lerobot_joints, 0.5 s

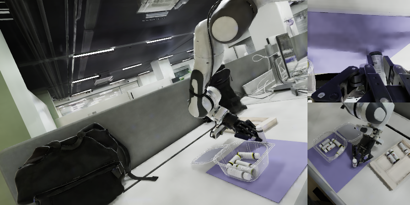R joints 18 59 -28 -92 15 97 162, 444 -88 26, -74 -7 -66, 4 -100 7, 22. Camera 72 577 388, 86 -51 -6, -49 -79 -37
{"j1.pos": 18.3, "j2.pos": 58.7, "j3.pos": -28.3, "j4.pos": -91.8, "j5.pos": 14.6, "j6.pos": 96.8, "j7.pos": 162.1, "grip.pos": 25}

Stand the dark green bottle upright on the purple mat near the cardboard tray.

{"j1.pos": 21.6, "j2.pos": 62.9, "j3.pos": -32.6, "j4.pos": -86.9, "j5.pos": 19.0, "j6.pos": 92.3, "j7.pos": 160.7, "grip.pos": 0}
